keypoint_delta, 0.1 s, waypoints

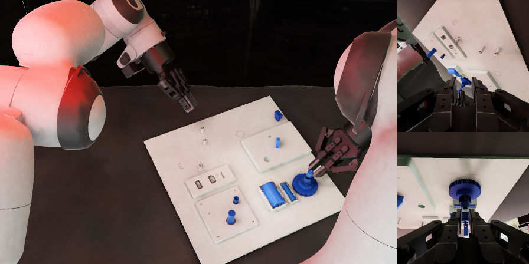R 282 886 546, -64 71 -31, 43 0 -90, 12. L -25 827 700, 56 60 -57, 26 53 81, 24. Camera 961, 0 81 59, 100 0 0

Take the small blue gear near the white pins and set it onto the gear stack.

R499507497506501492495500513 L501499499501502505499498497
